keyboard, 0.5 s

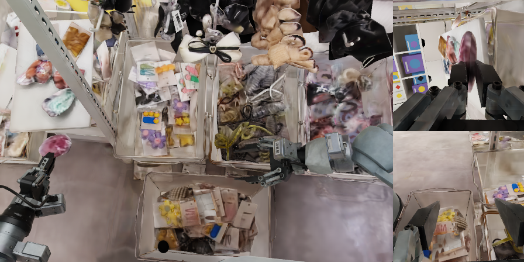R 96 812 208, -89 46 1, 2 0 100, 64. L -329 800 232, 19 34 92, -11 94 -32, 10. Camera 1082, 0 94 34, 100 0 0

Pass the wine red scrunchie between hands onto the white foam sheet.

R> f1 L> a76 r1 w106 i5 q12 l5 x10
